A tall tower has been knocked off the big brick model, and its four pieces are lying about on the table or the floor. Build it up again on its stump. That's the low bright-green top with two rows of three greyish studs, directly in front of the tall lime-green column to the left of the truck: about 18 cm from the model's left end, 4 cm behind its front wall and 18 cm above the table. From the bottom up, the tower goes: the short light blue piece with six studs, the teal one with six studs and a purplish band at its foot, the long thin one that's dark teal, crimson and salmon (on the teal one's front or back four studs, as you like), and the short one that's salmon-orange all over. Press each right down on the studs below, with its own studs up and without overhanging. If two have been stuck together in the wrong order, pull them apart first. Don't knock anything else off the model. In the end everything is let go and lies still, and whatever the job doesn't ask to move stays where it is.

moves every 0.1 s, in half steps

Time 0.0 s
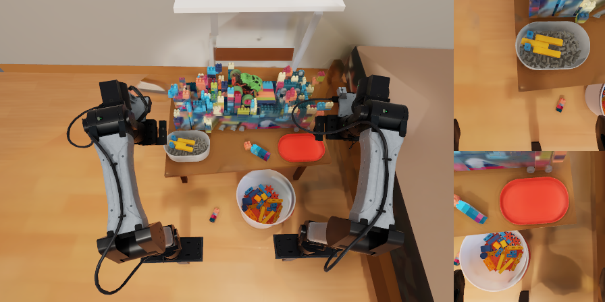C560 R578654360498589546600502501098 L441654354500589546600498504099

R487520519494488496460
R474540538488476493460
R452576563477458489481
R436600576471446484500
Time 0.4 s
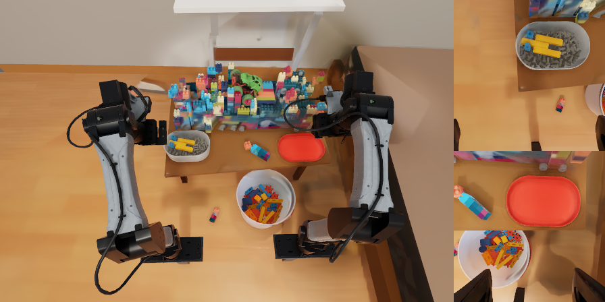C560 R572661366494592538599500515058 L441654354500589546600498504099

R424614570469438482500
R419618561471434480500
R414618545475434479500
R412620537475434479500
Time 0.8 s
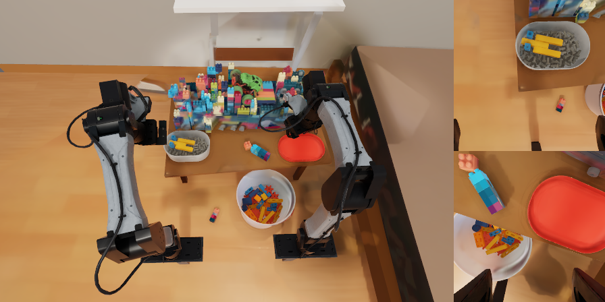C560 R557682377492598519587498549058 L441654354500589546600498504099

R411624521475434479500
R413628513475434481500
R426624502477442483500
R438618498481450485500
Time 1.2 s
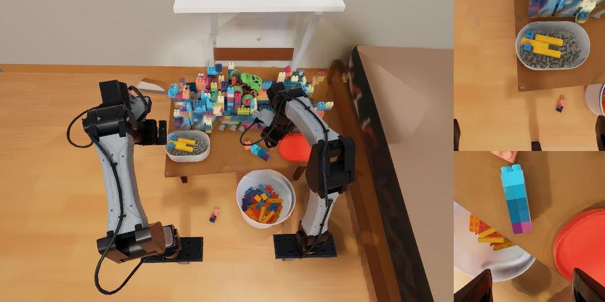C560 R543700379496600504569500572058 L441654354500589546600498504099

R464598496489466489500
R484582495494480492500
R500556496496490496500
R502540496498494498500
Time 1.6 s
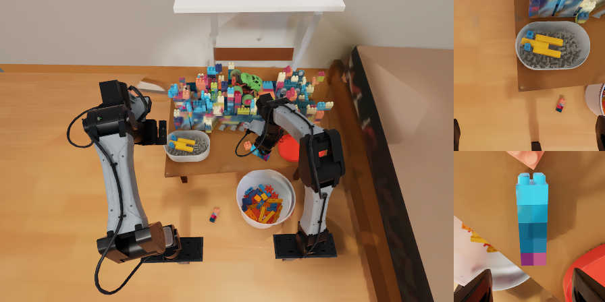C560 R539715378500600499559501581058 L441654354500589546600498504099

R500524498
R500516498
R500510500
R500510500
R500510500
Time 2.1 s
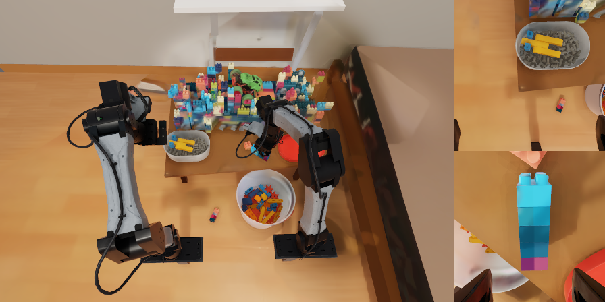C560 R539716378500600499558500582058 L441654354500589546600498504099

R500510500
R500508498
R500506498
hold
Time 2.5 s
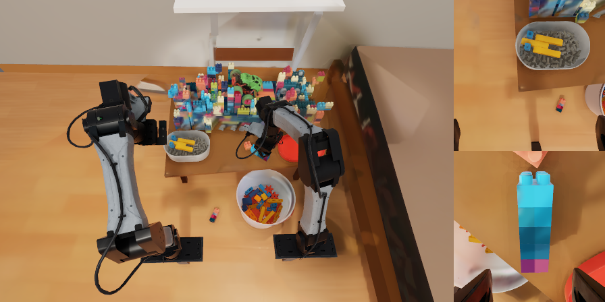C560 R539717378500600499557501582058 L441654354500589546600498504099

hold
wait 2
R502514504500502500500
R504528508
R506542506498504498500
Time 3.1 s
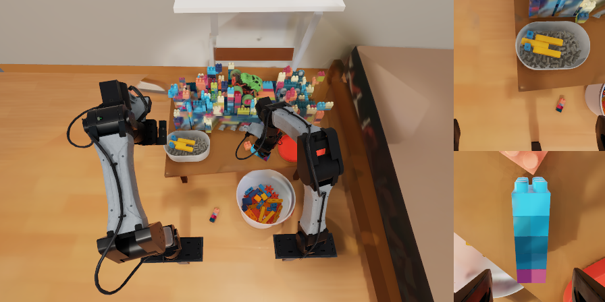C560 R539720379500600500557500582058 L441654354500589546600498504099

R506548502
R506546500
R506540498
R506528498
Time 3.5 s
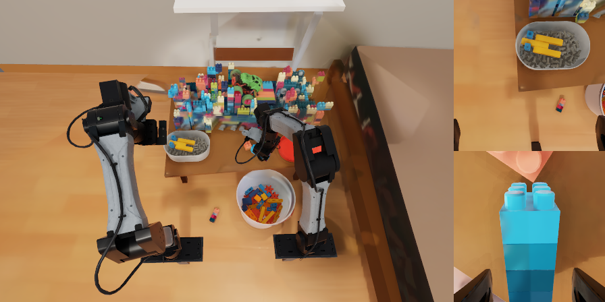C560 R539728379501600499557500582058 L441654354500589546600498504099

R506520500
R504508500
R504502500
hold
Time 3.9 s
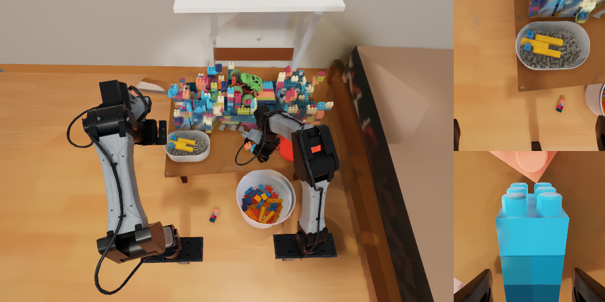C560 R539730379501600499557501582058 L441654354500589546600498504099

R504500502
R504500502
hold
R500500500500502500460
R500500500500502500460
R500500500500502500463
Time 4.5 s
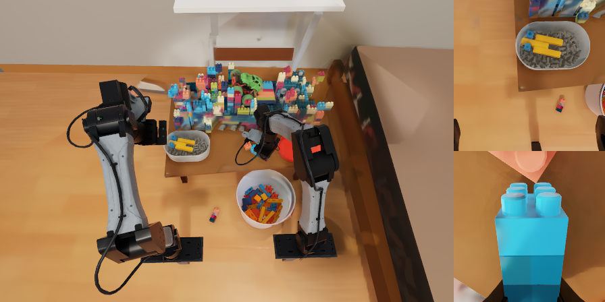C560 R539730379501600499558501582024 L441654354500589546600498504099

R500500500500502500476
R500500500500502500477
R500500500500502500477
hold
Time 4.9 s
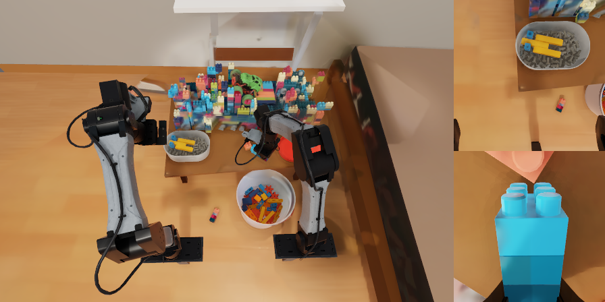C560 R539730379501600499558501581023 L441654354500589546600498504099

hold
hold
hold
R500472498 L519514515502518496466
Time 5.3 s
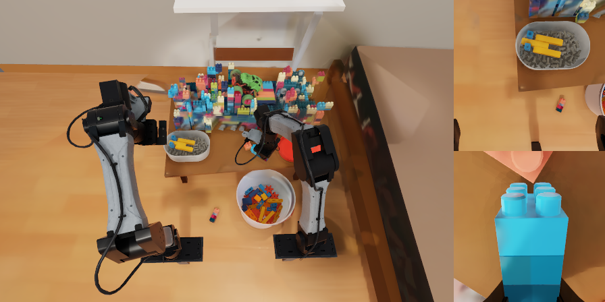C560 R539730378501600499559501581023 L441655354500589546600498503090

R500446496 L536526530503534490466
R493444490498494530490 L567546548507562482484
R484446495502490562490 L592558559511584475500
R477454491509484586490 L609564556518598471500
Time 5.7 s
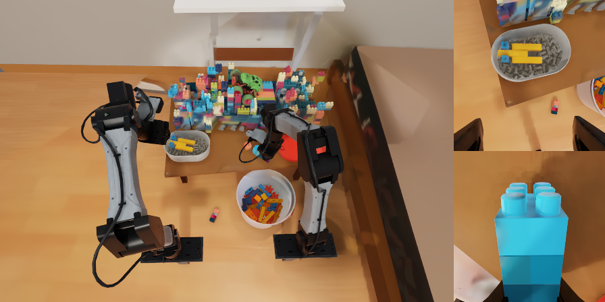C560 R541727376488599494558512580023 L448663362519587546597491477065

R465468486514478597490 L617558547526602468500
R439458485524466601490 L620546533536602464500
R421440493534460600490 L622538525544602461500
R401420494544452596490 L617530513550598457500
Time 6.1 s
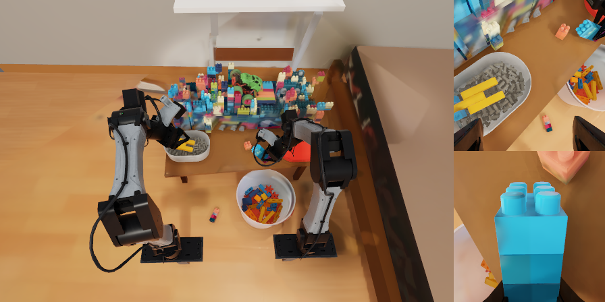C560 R536726375447585500541526588023 L463673369552575541574485434065

R391402494551448591490 L615524505555594455500
R386384497559444585490 L608514494563586450500
R381370493563442581490 L603508486569582448500
R389368484562444575490 L603502476573574444500
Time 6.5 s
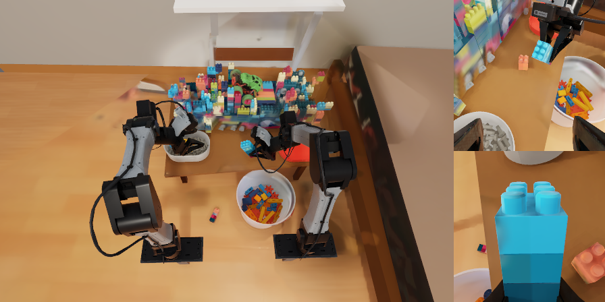C560 R521716376419559502510510599023 L478680370580551531538498407065

R396372472558446571490 L601502472575566442500
R422388470547456559490 L591496473553548451500
R440400467537464550490 L581490475528534462500
R460418472528472538490 L561486480506520474500
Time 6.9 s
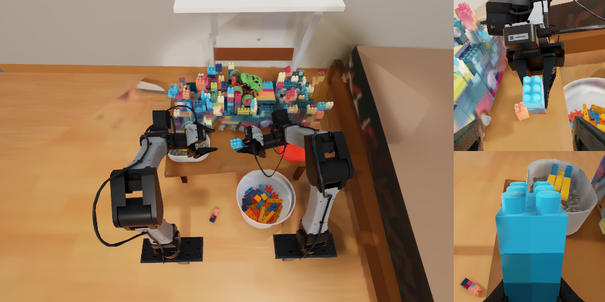C560 R510706374407537495490490599023 L491682370594526523516525405065

R473430478522480529490 L547488481493510482500
R483442485517486521490 L531490484487504487500
R487448489515490517490 L523488483487504489500
R489452491513492513490 L513484485491504490500
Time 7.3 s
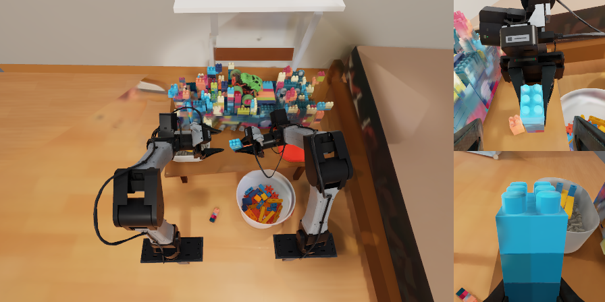C560 R508704373406532492487485598023 L495683369595523521516522404065

R489456491511492511490 L509484487496504492500
R489456491511492511490 L509484487498504494500
R489458491511494511490 L509484485500506494500
R494462494509494510490 L509484485502506496500
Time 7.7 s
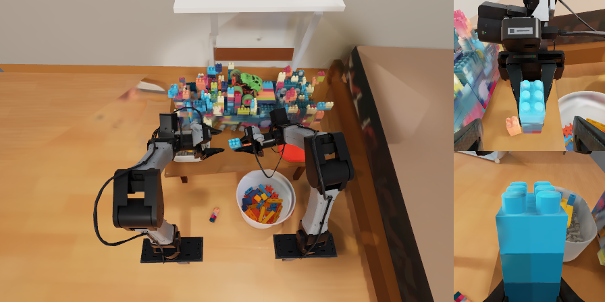C560 R507700372405529491485481597023 L496682369595522521517519403065

R496476496504496506490 L507486490502506496500
R498492500 L504492492
R498496504 L502496496
R498496504
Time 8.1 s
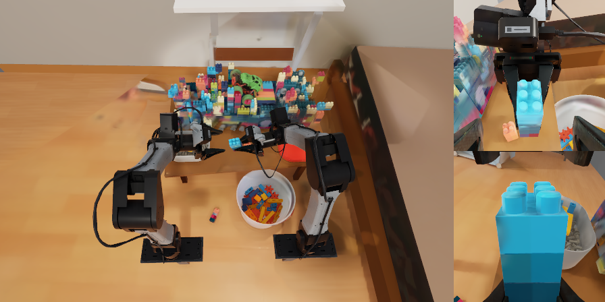C560 R507698371404527490484480597023 L496681367596521519515519403065

R500498504
R500498504
R500498504
hold
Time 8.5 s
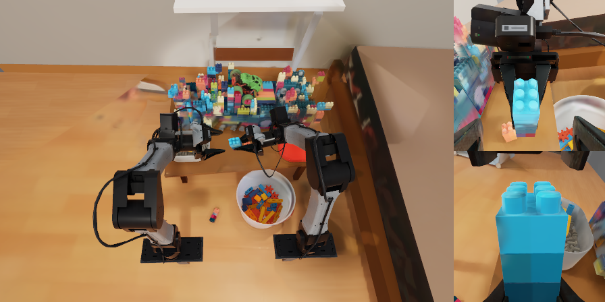C560 R507698372404527490484478596023 L496681367596520519515518403065

hold
hold
L500498504
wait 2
L508500504
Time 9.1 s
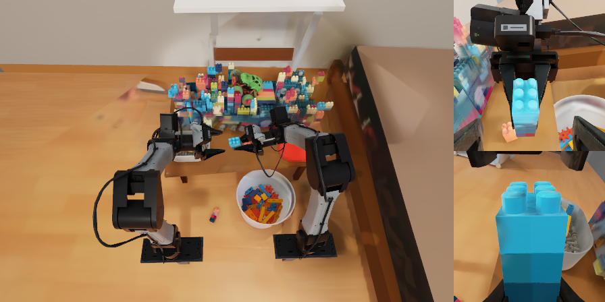C560 R507698372404527490484478596024 L496681367596520518515520403065

L516504503
L522508505500498500500
L526516502494496500500
L528526500488494501500
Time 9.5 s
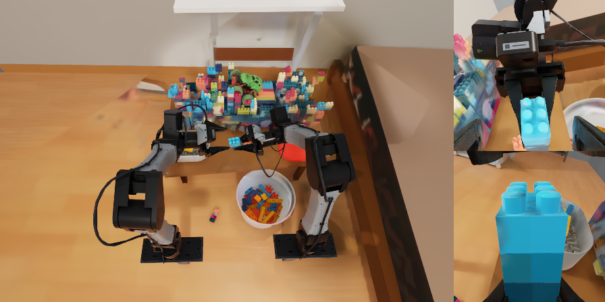C560 R507698372404527490484478596024 L501678369597518518512529405065

L530530500484494503500
L530534502482492503500
L528536504482492503500
L520540505480492503500
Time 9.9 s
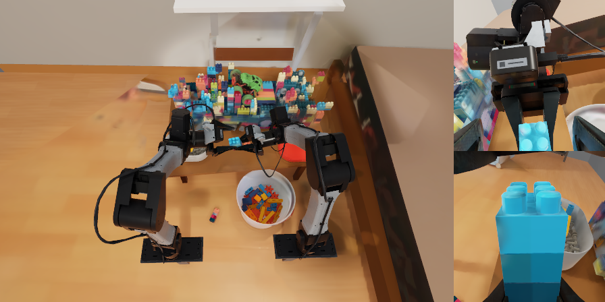C560 R507698372404527490484478596024 L507678369597517518512530405065

L512544505480492503500
L504542504482492503500
L498540502484492503500
L496538500484492503500
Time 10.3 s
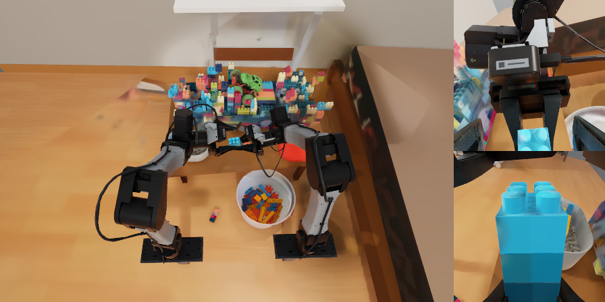C560 R507698372404527490484478596024 L508678370597517518513528405065

L496536500486494503500
L496536500486494503500
L496534500488494503500
L498528500490494503500
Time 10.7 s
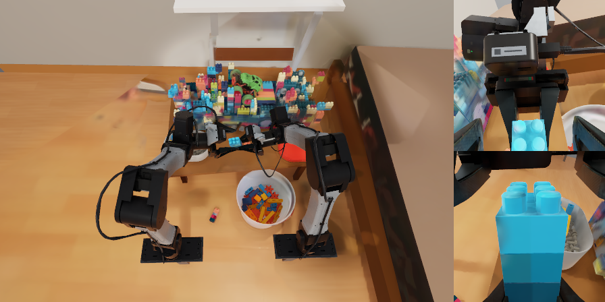C560 R507698372404527490484478596024 L508681369596519519514524404065

L498516500494496502500
L500508502
hold
hold
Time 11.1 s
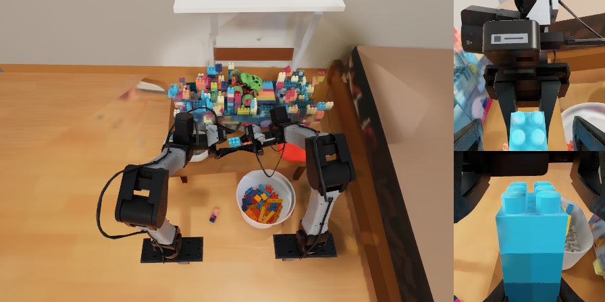C560 R507698372404527490484478596024 L508683370596520520516522404065

hold
hold
L500500498500502498460
L500500498500502498460
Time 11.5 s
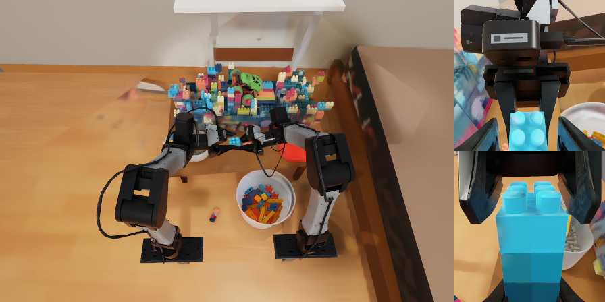C560 R507698372404527490484478596024 L508683370596520520516522404035

L500500498500502500460
L500498498500502500475
L500496498500500500477
L500496500502500500478
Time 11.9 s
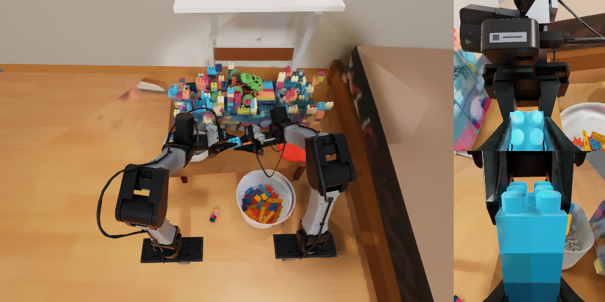C560 R507698372404528490484479596024 L508683370596520520516521404024

L500496500502500500478
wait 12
R502504502 L496496500
R506506506 L494494500
R506508506 L494490500
R502512506 L494486498
R504518508 L494482498
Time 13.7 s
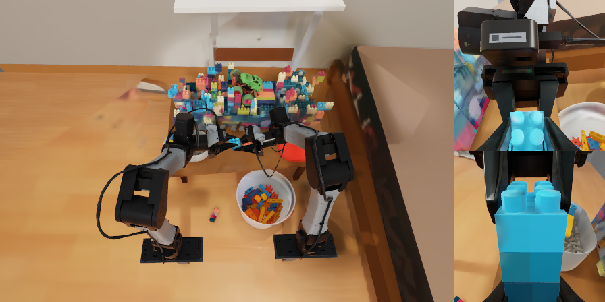C560 R507698371404527489483479596024 L508683369596521520515521403023

R507522510 L494478498
R509524514 L494474498
R511526515502506496490 L494470498
R511524515502506494490 L494472500
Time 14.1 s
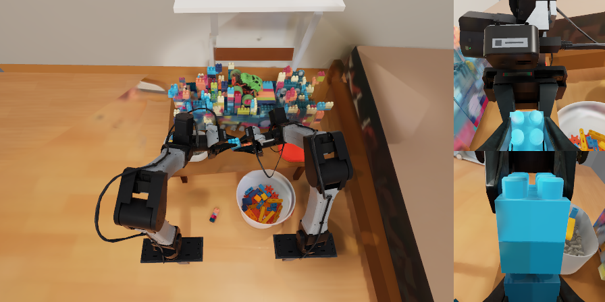C560 R506699371404525488482477596024 L507683368596522520516520403023

R511524513500506492490 L496474500504502496490
R510524507496506494490 L496480504
R508522506496504494490 L496482506
R508520506496504494490 L496482506
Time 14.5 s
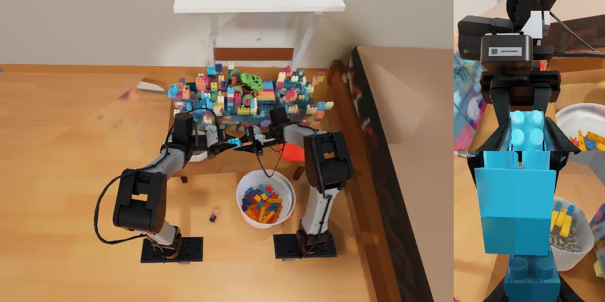C560 R507699372404526489483477596024 L507682368596521519515520403023

R506520506496504494490 L496484506
R506516504498504496490 L496486506
R504510502 L498490504
R502508500 L498494504
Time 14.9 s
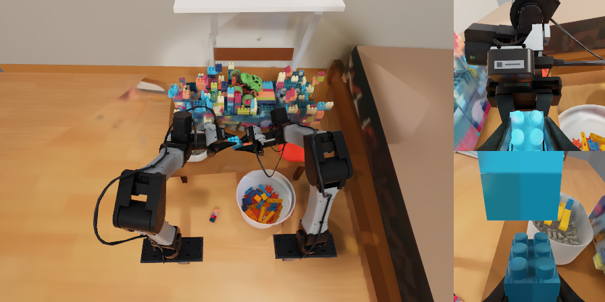C560 R508701373404527491484478596024 L507680368596520520515522404023

R502506496
R500506496
R500506496
hold
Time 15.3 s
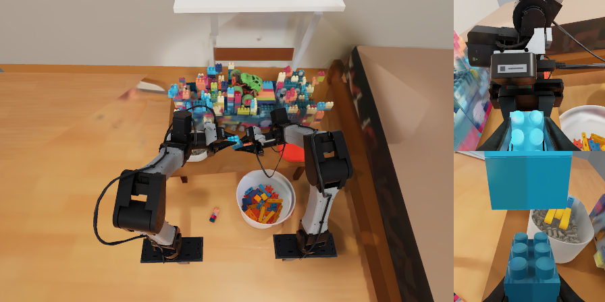C560 R508701373404528491485478596024 L507679369596519520515522404023

hold
hold
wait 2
L501502526494484506490
L501502552489468511490
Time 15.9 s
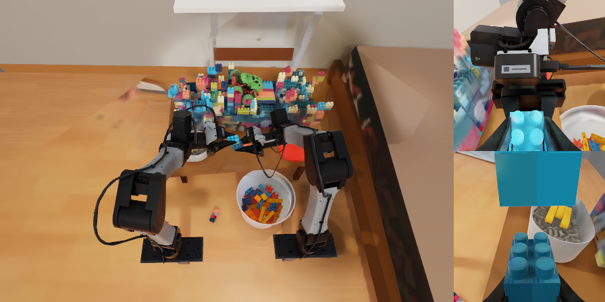C560 R508702373404528491485479596024 L507679370595521522518521404023

L490496597481440517490
L479494627475418519490
L462484640473400514490
L446484641472390508490
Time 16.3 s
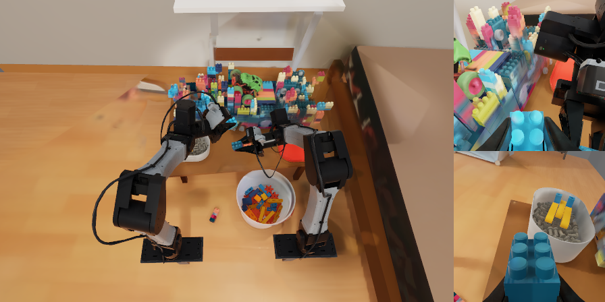C560 R508702373404528491485479596024 L504674387580530552550515415023

L429476632476384495490
L417466623481382489490
L406462610487382481490
L399460598491382476490
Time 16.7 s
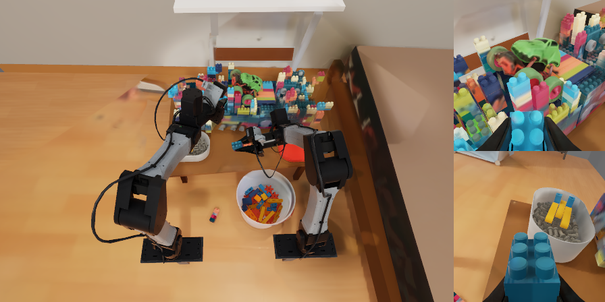C560 R508702373404528491485479596024 L494664404544530584587506452023

L405480592489388479490
L411498587489394483490
L440532572487420491490
L469556552488446499490
